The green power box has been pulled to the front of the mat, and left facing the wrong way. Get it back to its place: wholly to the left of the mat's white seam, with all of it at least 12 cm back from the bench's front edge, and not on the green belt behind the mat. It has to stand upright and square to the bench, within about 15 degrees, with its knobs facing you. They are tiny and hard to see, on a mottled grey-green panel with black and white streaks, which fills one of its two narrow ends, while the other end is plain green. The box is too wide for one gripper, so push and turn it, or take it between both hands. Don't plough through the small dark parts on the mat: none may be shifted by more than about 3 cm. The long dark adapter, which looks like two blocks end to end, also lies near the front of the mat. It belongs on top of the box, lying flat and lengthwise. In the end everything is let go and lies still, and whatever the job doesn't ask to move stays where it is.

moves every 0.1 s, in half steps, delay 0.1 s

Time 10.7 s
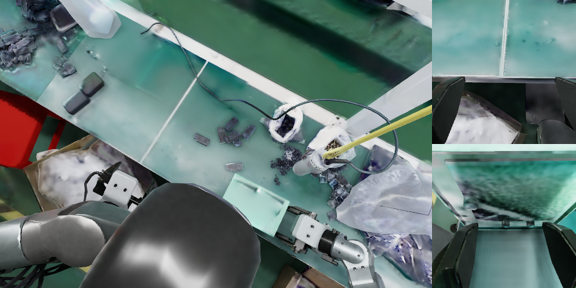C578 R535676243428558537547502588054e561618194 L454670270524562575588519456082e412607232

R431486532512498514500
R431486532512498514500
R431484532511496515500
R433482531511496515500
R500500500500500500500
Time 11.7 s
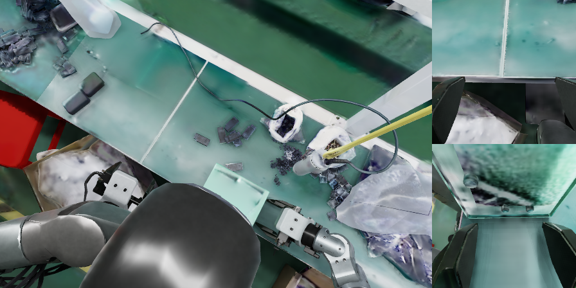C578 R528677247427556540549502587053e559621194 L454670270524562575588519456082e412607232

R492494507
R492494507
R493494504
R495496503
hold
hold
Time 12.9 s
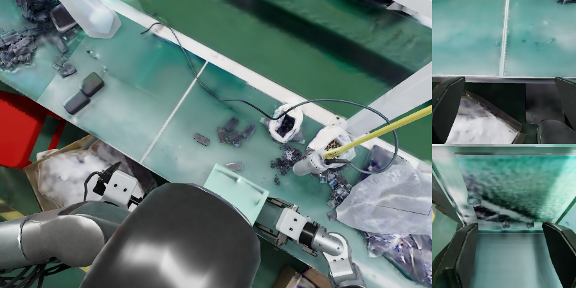C578 R525675248422547542548501588053e558624195 L454670270524562575588519456082e412607232

R457478522511502512500
R449482527510500510500
R448486525508498509500
R450488521507496508500
R450490521506496506500
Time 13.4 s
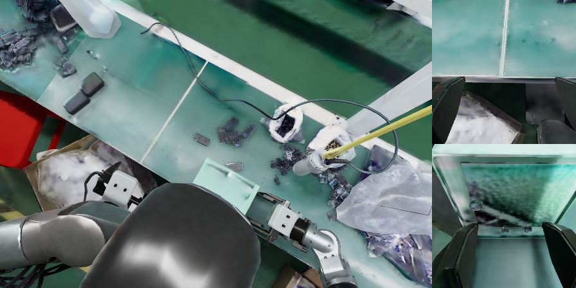C578 R519674251421542545550500587053e556627195 L454670270524562575588519456082e412607232

R448488522506496506500
R450488521506496506500
R450488521506496506500
R450490521504496507500
R447488523505496509500
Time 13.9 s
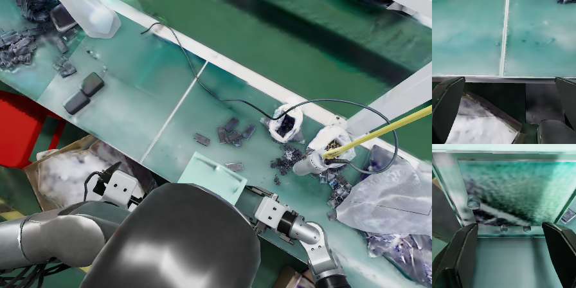C578 R513674255421541545549500587053e555629197 L454670270524562575588519456082e412607232

R448488522507496508500
R450488521506496506500
R447488521506496506500
R449488520504496507500
R449488520504496507500
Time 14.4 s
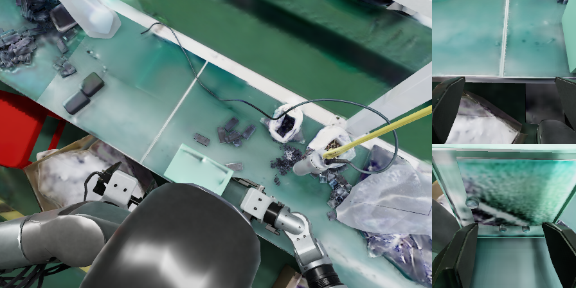C578 R505674260420540545549499587053e553633201 L454670270524562575588519456082e412607232

R449486520506496506500
R447484521507496508500
R446484519507496508500
R446484522507496508500
R449486520506496506500
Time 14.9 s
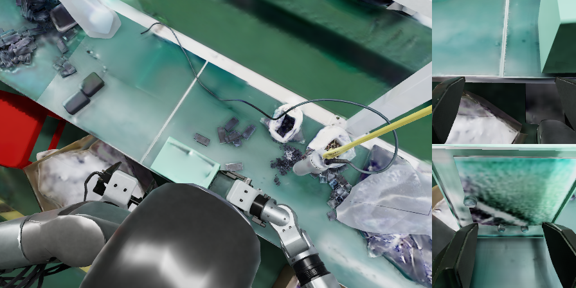C578 R498674264420538546549499587053e550636204 L454670270524562575588519456082e412607232

R451488519504496507500
R451486519504496507500
R451488519506496506500
R448488518506496506500
R446486519506496506500
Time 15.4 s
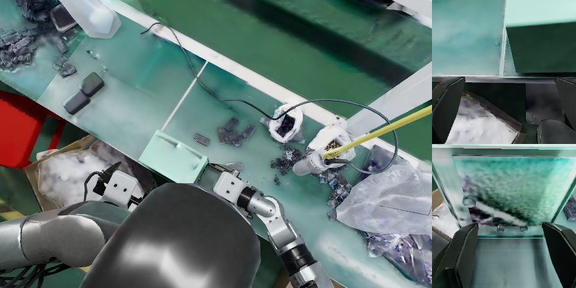C578 R491674268419537546549499587053e547639208 L454670270524562575588519456082e412607232

R446486519504496507500
R446486519503496505500
R451486519505496504500
R450486517505496504500
R450486517505496504500
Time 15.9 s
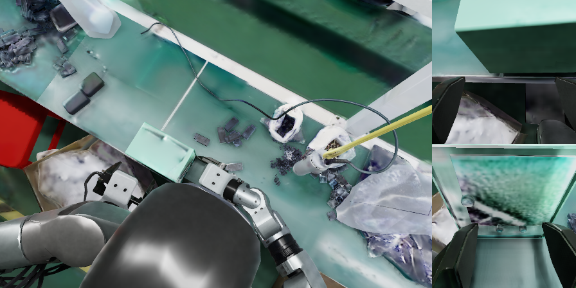C578 R484674273419536546550500587053e542641213 L454670270524562575588519456082e412607232

R448486518505496504500
R446484519505496504500
R446484519506496506500
R445484517505496504500
R445484517505494504500
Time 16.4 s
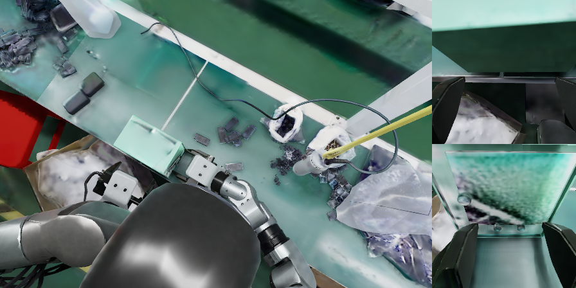C578 R477675277420537547550500586053e537643218 L454670270524562575588519456082e412607232

R444482515505494504500
R446480514506494506500
R446482514506494506500
R444480515507494505500
R473476501507494505500
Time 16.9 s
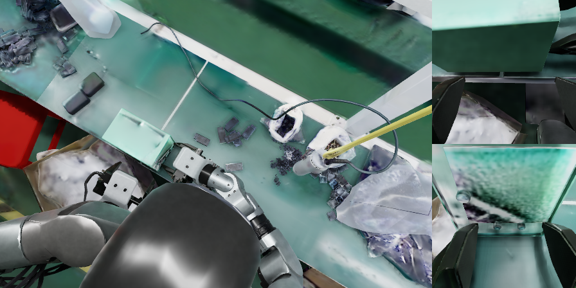C578 R469675282420537547550500586053e532643222 L454670270524562575588519456082e412607232

R503472485506494503500
R523450471506494506500
R535440469
R533422470503496505509
R530416472503496505509
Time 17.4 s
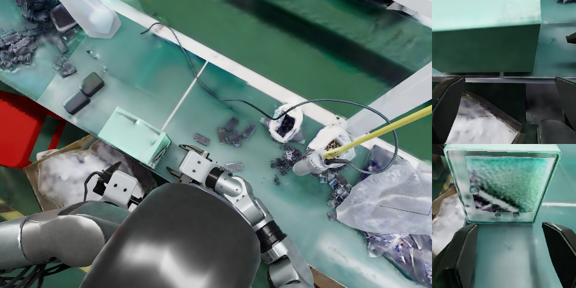C578 R477667277419536547550498587057e537642218 L454670269524562575588519456082e412607232

R514440480503496505505
R499466489501498506500
R491484496
R492490498
R492492498
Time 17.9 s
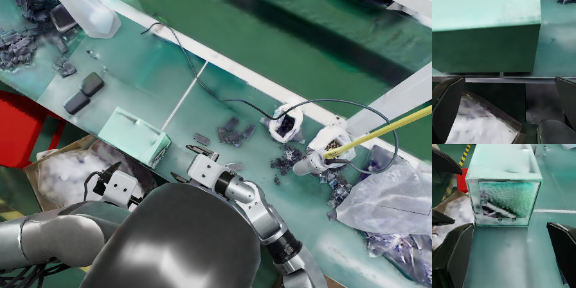C578 R480661275419534547549499587062e542641216 L454670269524562575588519456082e412607232

R492494498
R494494497
R495496498
R496496498
hold
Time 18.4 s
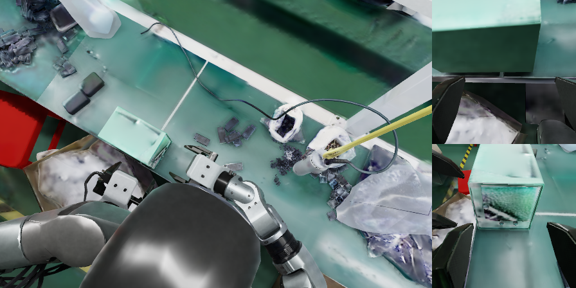C578 R479660275418533546549499587062e542641216 L454670269524562575588519456082e412607232

hold
hold
hold
R509500495 L501500506500492500500
R517500490 L502500512500484500500
R524496489 L505500520500472500500
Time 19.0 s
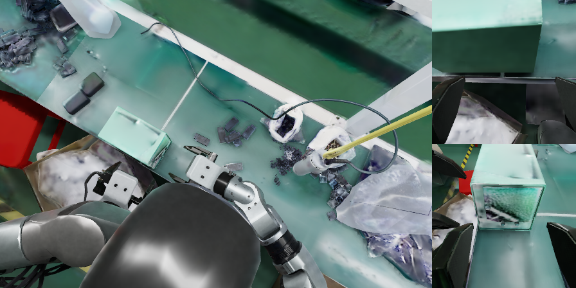C578 R479660274418534546549499587062e542641215 L454670270522562575589519458082e412608231

R525492491 L504502523500466500500
R523492492 L505502525498464501500
R522492490 L504502523497464499500
R523492492 L501500522497468499500
R523492492 L499500523498474501500
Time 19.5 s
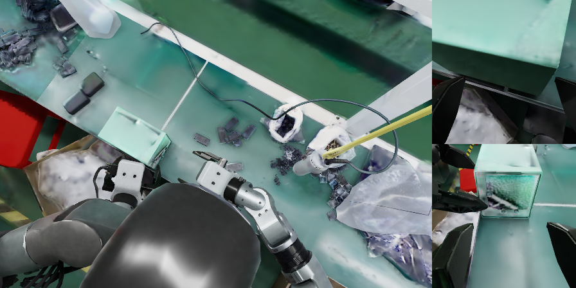C578 R484660271418534546549499587062e545639211 L455670276503561579597518483082e415617228

R521492493 L497500523498486501500
R520492491 L494498522498492501500e498510524
R518492492 L487498521498504501500e485486534
R518494495 L481498527499510503500
R514496497 L476496527501508502500
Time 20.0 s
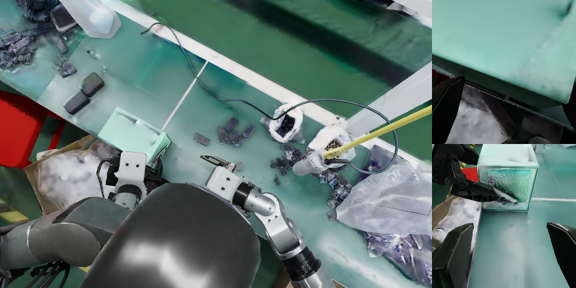C578 R489659269418534546548499588062e548638208 L455671279499564577598517486082e415621232

R514496497 L470494533503510505500
R514496497 L469494538503510505500
R514496497 L470492540506510506500
R514496497 L469492543506510506500
R514496497 L468492546505514509500e492456543
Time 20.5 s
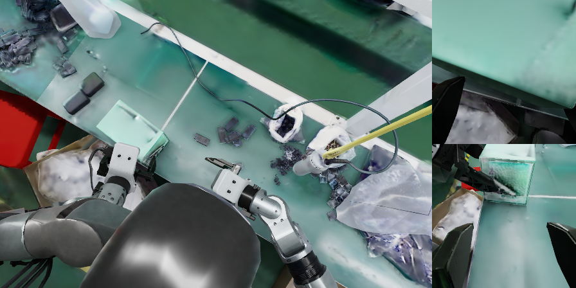C578 R491659267418533546548499588062e549637206 L452671282510568573594517471082e412611239

R514496497 L468490546505514509500e495458544
R514496497 L468490548507514508500
R514496497 L469490550506516506500
R511496496 L471490551508516507500
R511496496 L473490554508516507500
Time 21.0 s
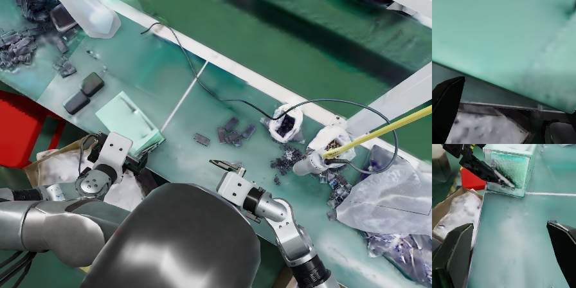C578 R494658266418533546548499588062e550636204 L448672287521572566587518453082e411602246

R512496498 L473488559509516508500
R512496498 L472488560509514508500
R512498498 L473486561509514508500
R514498497 L475486565511516507500
R512498498 L477484561512512509500
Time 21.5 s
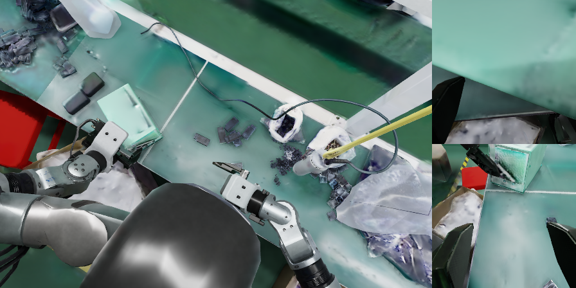C578 R495658265417533546548499588062e551635202 L446673291529575560577518439082e412598251

R512498498 L478484563514512508500
R512498498 L482484565513514507500
R512498498 L484484564513514507500
R512498498 L483482567514516508500
R512498498 L485480571514516508500
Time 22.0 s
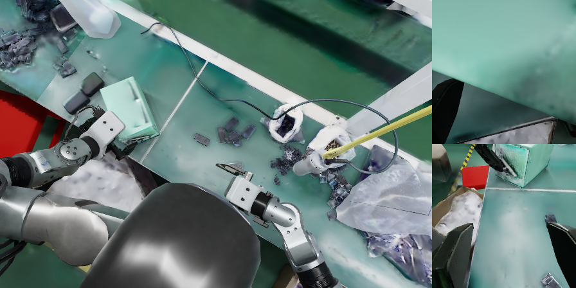C578 R497658264417533546548499588062e552634201 L443673296536577552566519427082e414597255

R511498499 L486480572514516508500
R511498499 L489480573516516507500
R511498499 L490478577517516506500
R512498498 L491476574519514505500
R511498499 L495478569516514505500
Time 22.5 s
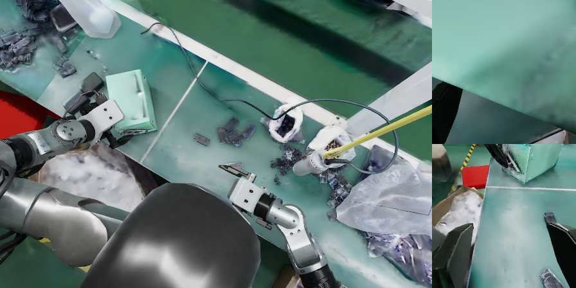C578 R499657263417533546548499588062e552633200 L442674304540580544549521416082e416597260

R511498499 L499480567515518506500
R509498500 L500478569517516506500
R500500500 L500500500500500500500
R500500500 L500500500500500500500
L498492501506496499500
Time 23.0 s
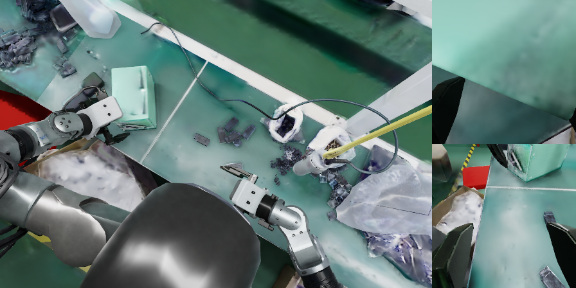C578 R499657263417532546548499588062e552633199 L441676303542583538543519411082e417597263

R504504500 L499488510509496500500
R504504500 L502490512506498499500
R504504500 L505490518506500499500
R504504500 L501492518506498499500
L502492515
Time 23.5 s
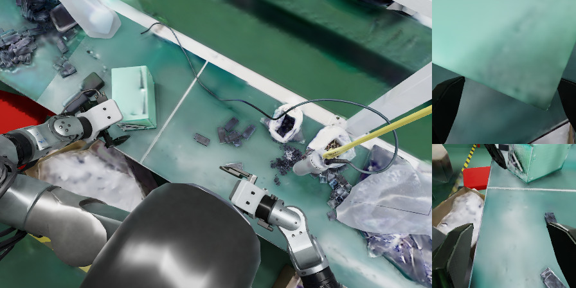C578 R499657263417532546548500588062e552633199 L441675302541582539544519412082e416597261

L502492515
L501492513
L500496509
L501498506
hold
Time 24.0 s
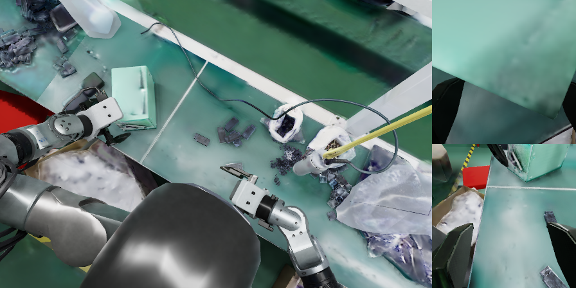C578 R499657263417533546548499588062e552633199 L441674304542581541544521413082e416597261

hold
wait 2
L496498493502492495500
L493494483503482489500
L493492476506474483495
L495492471506472478495
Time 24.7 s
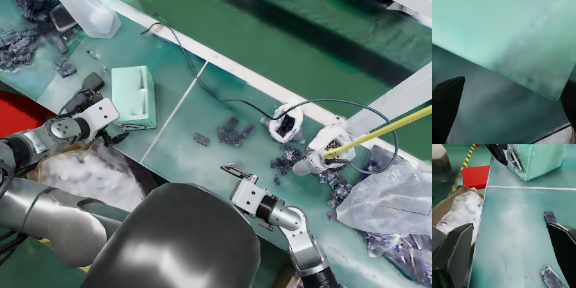C578 R499657263417533546548499588062e552633199 L439674302541578547553521418080e415598258

L499492478506478483500
L502494478506476483495
L504494475509472479495
L505498472510466476493
L513498474512466477494
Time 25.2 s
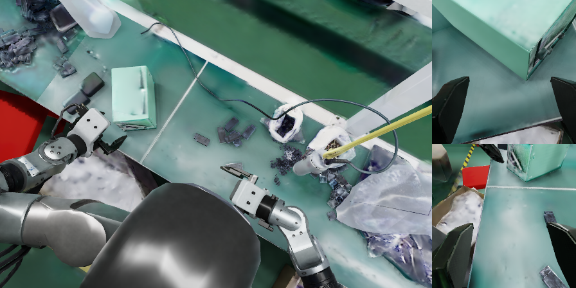C578 R499657263417533546548499588062e552633199 L438673298539569560572518433073e412600249

L517500474511468480492
L517500474511466480494
L517500474512468481492
L518498476514468480494
L523498484514468485494
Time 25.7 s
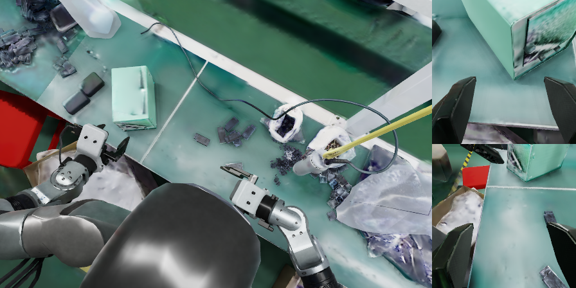C578 R499657263417533546548499588062e552633199 L439673294529556577590511459060e411609238

L530498492514466485500
L535498501512466489500
L534500504511466491500
L526500501507480496500
L526500501509480495500
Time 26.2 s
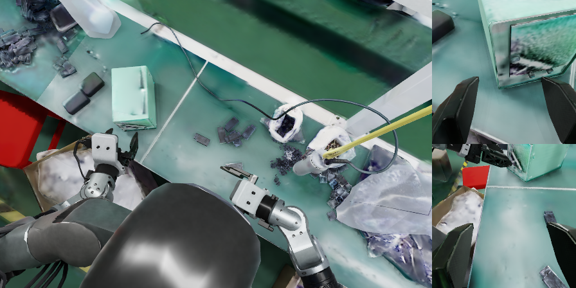C578 R499657263417533546548499588062e552633199 L445673295508544589599504489056e416622231

L528498505510474494500
L527498503509478495500
L524498505508482498500
L524496510511480499500
L522496518508486498500
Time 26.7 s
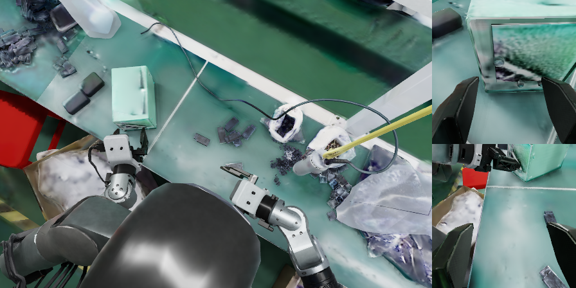C578 R499657263417533546548499588062e552633199 L448673297492539592600502508056e421630229

L516496521
L512490521
L510484522
L504480528505510497500
L499476535508518498500
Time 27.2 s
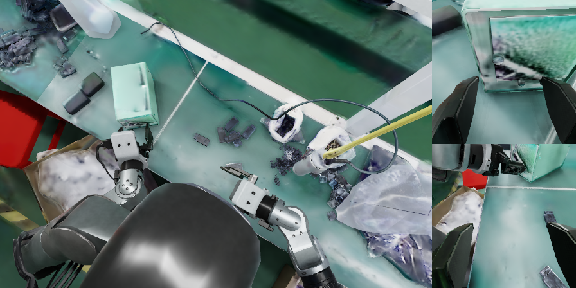C578 R499657263417533546548499588062e552633199 L450675300489540591599503511056e423634232

L496476537508518498500
L493478536507518496500
L489478538507518496500
L489478534508514498500
L486478536508514498500
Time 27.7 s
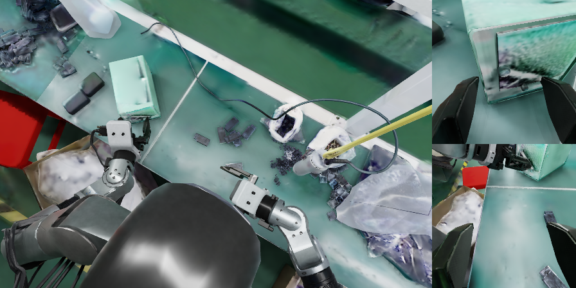C578 R499657263417533546548499588062e552633199 L450674305504540592600501495056e420630235

L487480537508518498500
L486480536509514500500
L487480537509514500500
L489480541509516500500
L487480537507514501500
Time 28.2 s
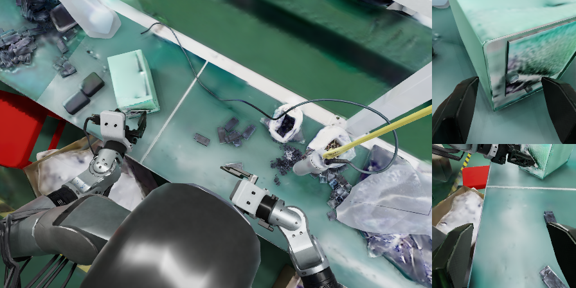C578 R499657263417533546548499588062e552633199 L448673310518539590598501480056e417627239

L489480538506514499500
L491478542506516499495
L493478541509512500495
L494478542509514500500
L497478543509518500500
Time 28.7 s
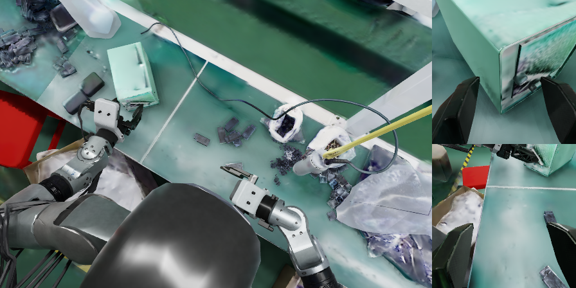C578 R499657263417533546548499588062e552633199 L447673315530540587594501467055e416626244

L498478540507516501500
L498478540508516498500
L500478544508520498500
L500478541509516500500
L506478538507512501500
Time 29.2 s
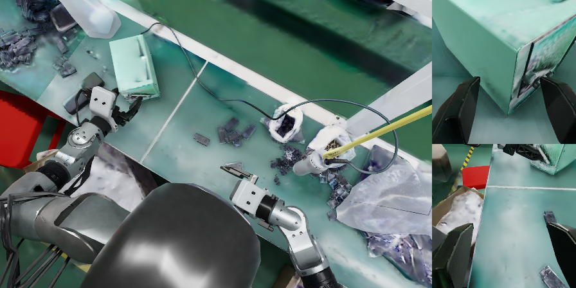C578 R499657263417533546548499588062e552633199 L446674322544540581588500452054e417626249

L512476541506508499500
L511476535508504498500
L502476515508502498500
L495476496509502500500
L490474490508502498500
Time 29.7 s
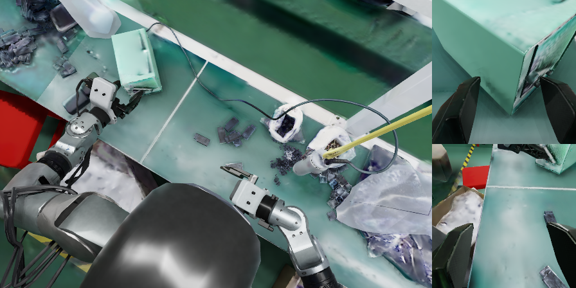C578 R499657263417533546548499588062e552633199 L447673325546539580587500450053e418626252

L487480485503502501500
L486482483
L494482490
L490482494500504500500
L484484495495504503500
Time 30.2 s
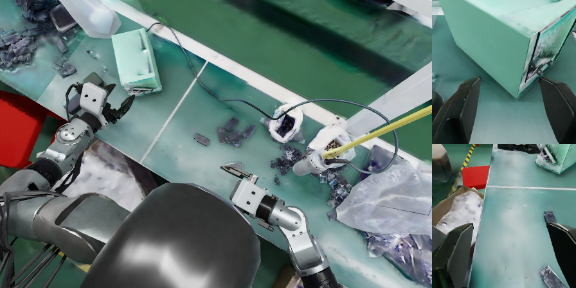C578 R499657263417533546548499588062e552633199 L442671321545540580587502450052e416623249

L475484493491504505500
L480486493491504505500
L479488496491504505500
L477488497491506505500
L473488497490504506500
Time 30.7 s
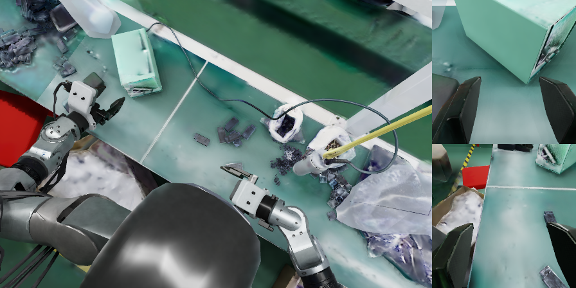C578 R499657263417533546548499588062e552633199 L437669319545547576586502448052e413617249

L469488497489504509500
L479490500491502505500
L478492501491502505505
L475494500490502506505
L467494498489504509500
